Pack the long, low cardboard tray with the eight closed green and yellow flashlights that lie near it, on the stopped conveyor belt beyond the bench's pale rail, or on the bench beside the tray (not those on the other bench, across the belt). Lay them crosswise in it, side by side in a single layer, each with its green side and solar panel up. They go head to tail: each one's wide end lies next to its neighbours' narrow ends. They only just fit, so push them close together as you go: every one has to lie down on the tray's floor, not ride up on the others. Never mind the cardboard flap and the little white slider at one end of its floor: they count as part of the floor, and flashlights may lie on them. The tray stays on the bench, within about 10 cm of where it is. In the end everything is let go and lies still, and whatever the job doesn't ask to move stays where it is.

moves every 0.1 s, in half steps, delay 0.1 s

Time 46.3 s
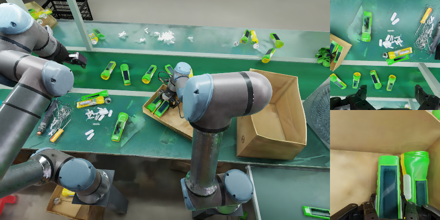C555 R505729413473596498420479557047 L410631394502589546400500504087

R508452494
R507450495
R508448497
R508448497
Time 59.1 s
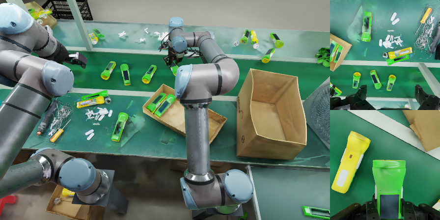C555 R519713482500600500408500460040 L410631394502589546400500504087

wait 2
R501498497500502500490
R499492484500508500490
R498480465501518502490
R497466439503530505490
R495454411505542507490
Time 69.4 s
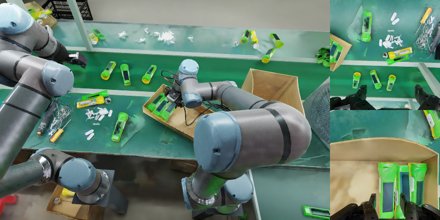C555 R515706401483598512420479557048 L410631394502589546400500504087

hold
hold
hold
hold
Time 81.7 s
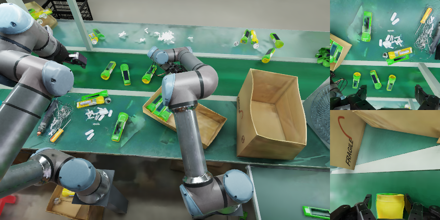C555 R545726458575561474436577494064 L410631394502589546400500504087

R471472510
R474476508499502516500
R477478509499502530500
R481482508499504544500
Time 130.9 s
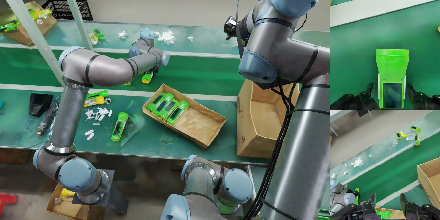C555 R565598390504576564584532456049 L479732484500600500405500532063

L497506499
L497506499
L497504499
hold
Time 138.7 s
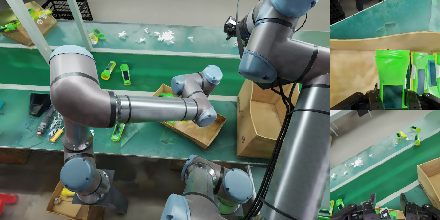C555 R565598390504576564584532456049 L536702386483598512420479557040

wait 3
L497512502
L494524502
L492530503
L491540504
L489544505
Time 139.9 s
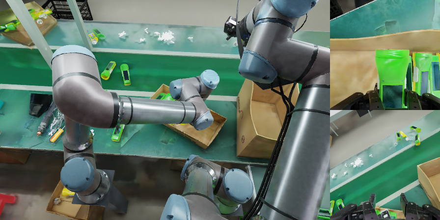C555 R565598390504576564584532456049 L534709387483598512420479556040

L491546504
L491546504
L492544506
L493544507
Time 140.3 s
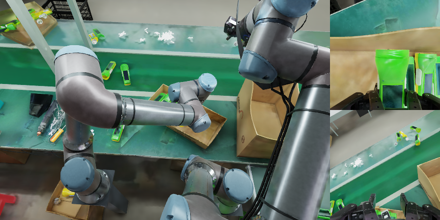C555 R565598390504576564584532456049 L533714387483598512420479556040

L493544507
L493544507
L496534505
L496532505
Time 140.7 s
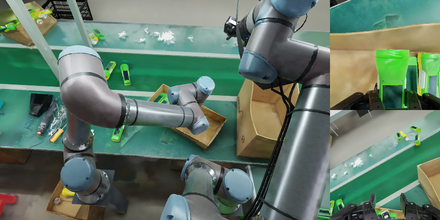C555 R565598390504576564584532456049 L532718387483598512420479556040

L497532507
L497532507
L497530507
L498526504
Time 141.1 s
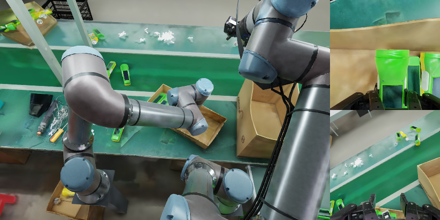C555 R565598390504576564584532456049 L532722388483598512420479556040

L498524504
L496524505
L496522505
L496522505
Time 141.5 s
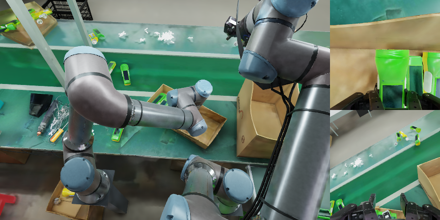C555 R565598390504576564584532456049 L531725388483598512420479556040

L496520505
L496518505
L496516505
L498514504
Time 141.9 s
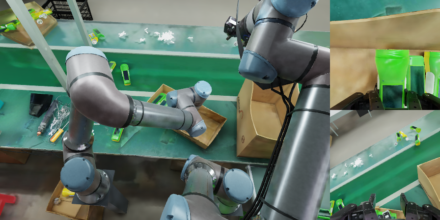C555 R565598390504576564584532456049 L531727389483598512420479556040

L496512505
L495510503
L493510505
L493508505
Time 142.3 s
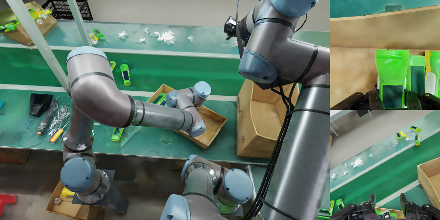C555 R565598390504576564584532456049 L531728389483598512420479556040

L493508505
L493508505
L493508505
L495508506
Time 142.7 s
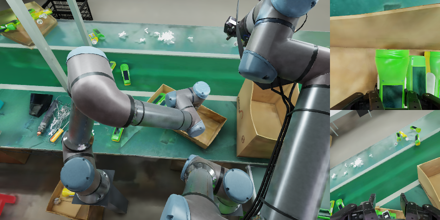C555 R565598390504576564584532456049 L530728390483598512420479556040

L495508506
L495508506
L493508505
L495508503
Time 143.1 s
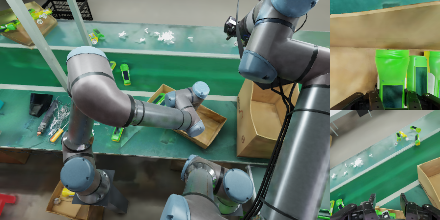C555 R565598390504576564584532456049 L529729390483598512420479556040

L497508502
L497506502
L498506501
L498504501
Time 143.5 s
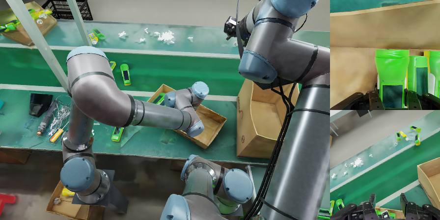C555 R565598390504576564584532456049 L529729391483598512420479556040

hold
hold
hold
L500500500500500500514
L502500499500500500507
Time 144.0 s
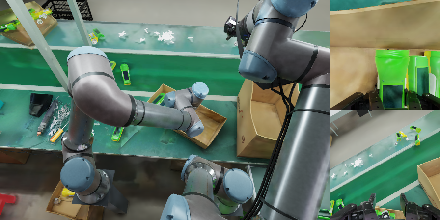C555 R565598390504576564584532456049 L529730391483598512420479556040

L502500499500500500507
L502500499500500500507
L503488498500500500505
L505476497
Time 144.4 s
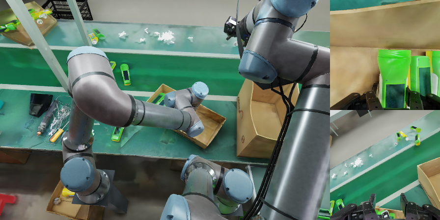C555 R565598390504576564584532456049 L529730391483598512420479556047

L507464495
L511452495
L511448495
L511446495
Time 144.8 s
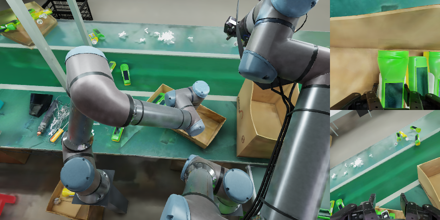C555 R565598390504576564584532456049 L529727390482598512420479556047

L511446495
L509456496
L509456496
L509456496
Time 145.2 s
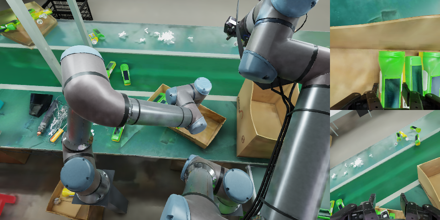C555 R565598390504576564584532456049 L530721390482598512420478556047

L511452495
L511450495
L511448495
L511446495
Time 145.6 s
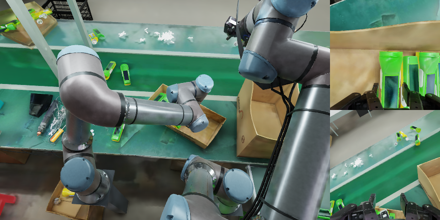C555 R565598390504576564584532456049 L531717389482598512420478556047

L510446493
L508456494
L508456494
L508456494
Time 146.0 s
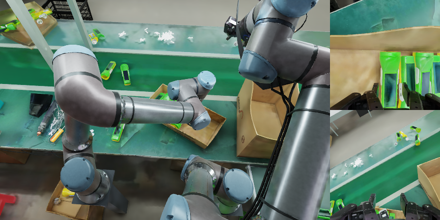C555 R565598390504576564584532456049 L532711389482598512420478556047

L509452496
L509448496
L509446496
L511446495
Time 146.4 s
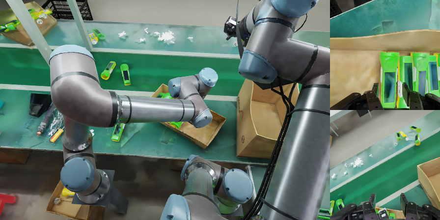C555 R565598390504576564584532456049 L532706388482598512420478556047

L510446493
L508456494
L507468495
L505478497
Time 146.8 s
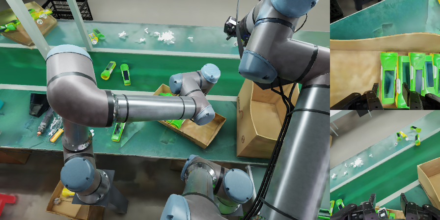C555 R565598390504576564584532456049 L533701388482598512420478556047

L503486498
L502490499
L503494501
hold
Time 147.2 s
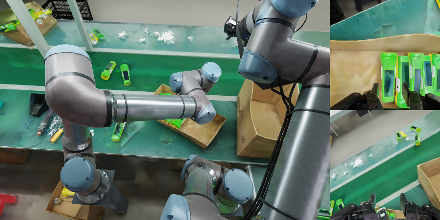C555 R565598390504576564584532456049 L534699387482598512420479556047

hold
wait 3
L495504511499498498500
L485508545496490498500
L464514595495480496500
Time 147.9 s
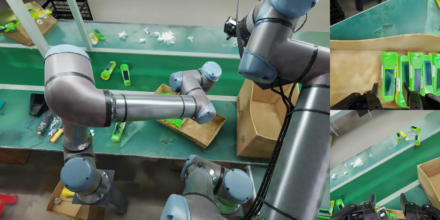C555 R565598390504576564584532456049 L534698388483598512420479556047

L436522654494466495500
L399532713494454492500
L412528682495460493500
L375534717495454489500
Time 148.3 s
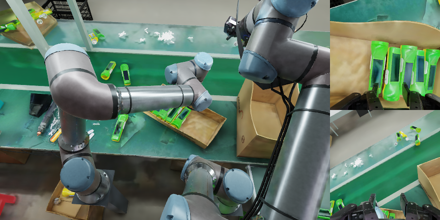C555 R565598390504576564584532456049 L528700403484598508413482546047

L334542746494446487500
L357536701496456491500
L310542728496448488500
L351534668499462491500
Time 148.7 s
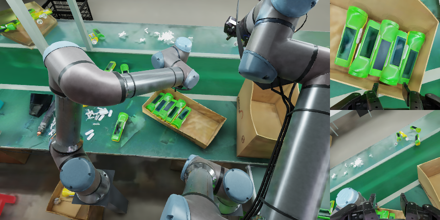C555 R565598390504576564584532456049 L512704430488599503405487528047

L302542695498452489500
L344532644499464491500
L291542669498456489500
L336534625499466491500
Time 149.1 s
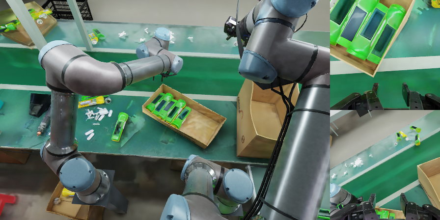C555 R565598390504576564584532456049 L491708451491600500401491510047

L287542642500460490500
L255546645500456490500
L298538615502464492500
L285540607502462492500
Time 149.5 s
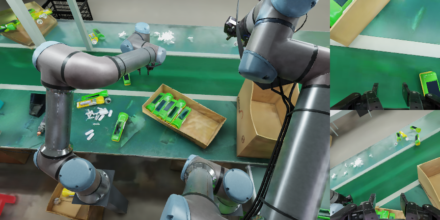C555 R565598390504576564584532456049 L467713468496600499400496494047

L301536589502466492500
L334530569501472494500
L379522547501482494500
L426516527501488497500
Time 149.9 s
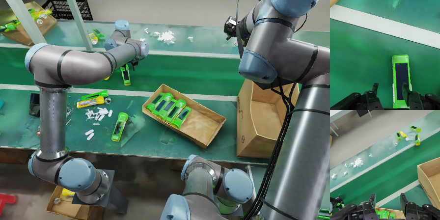C555 R565598390504576564584532456049 L444716480499600500402499480047

L460510513
L480508506
L489506502
L496506501
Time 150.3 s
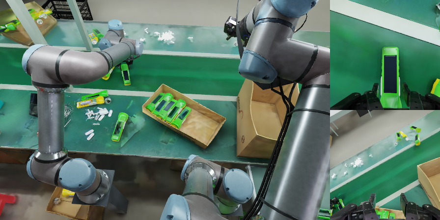C555 R565598390504576564584532456049 L437717482500600500403500476047

L497504499
hold
hold
hold
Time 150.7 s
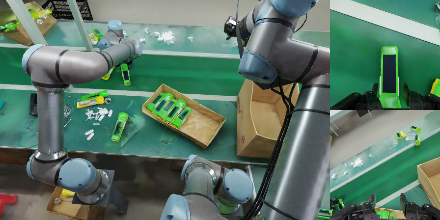C555 R565598390504576564584532456049 L437718482500600500403500476047

hold
L502512499500500500516
L502522499500500500516
L502530499500500500516
L502534499500500500516
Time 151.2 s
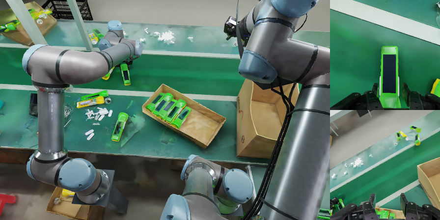C555 R565598390504576564584532456049 L437719483500600500403500476053

L502536499
L502534499
L502532499
L501530497
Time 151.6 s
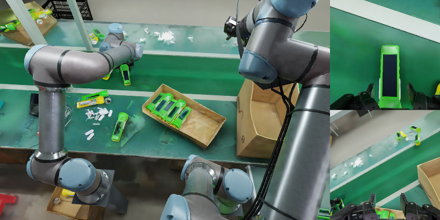C555 R565598390504576564584532456049 L437723483500600500403500476063

L501526497
L501524497
L502522499
L500522500
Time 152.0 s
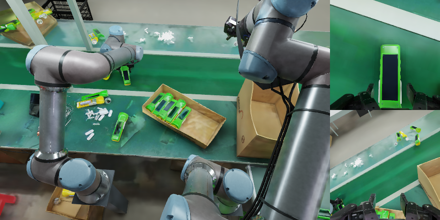C555 R565598390504576564584532456049 L437726483500600500403500476063

L500520500
L500516500
L501514497
L501514497
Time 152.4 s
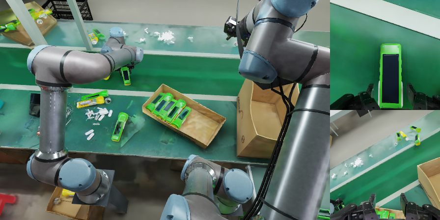C555 R565598390504576564584532456049 L437728483500600500403500476063

L501512497
L501512497
L502512499
L500510500
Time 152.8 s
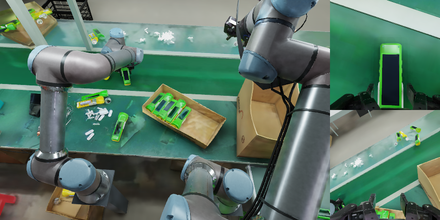C555 R565598390504576564584532456049 L437730483500600500403500476063

L500510500
L502510499
L502510499
L501510497
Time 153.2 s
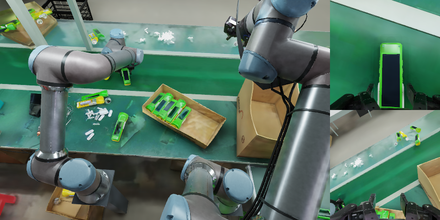C555 R565598390504576564584532456049 L437731483500600500403500476063

L501510497
L501510497
L502510499
L500510500
